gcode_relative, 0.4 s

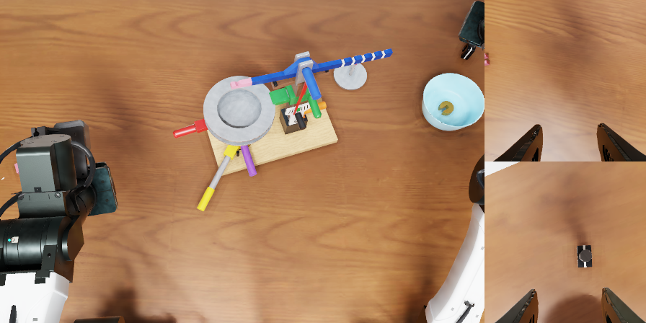R 574 -410 121, 51 -17 -84, -37 -93 -4, 39. L 257 273 195, 58 8 -81, 15 -99 1, 35. Camera 35 35 898, 33 1 -94, 1 -100 0

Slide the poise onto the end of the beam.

T1 G91 G1 X-2.1 Y-3.6 Z-7.2 A0.6 B0.8 C-0.2 S39.4
T2 G91 G1 X-2.8 Y6.6 Z-0.8 A0.1 B0.9 C1.2 S35.6
